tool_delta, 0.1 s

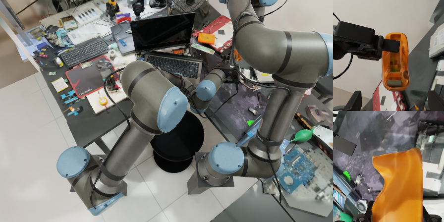R 436 786 738, 9 88 -47, 22 44 87, 56. L 342 781 687, 59 26 76, 26 84 -48, 87. Camera 972, 1 89 46, 100 -1 0

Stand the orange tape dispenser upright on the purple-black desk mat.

R500500500500500500484 L503505528500498501501
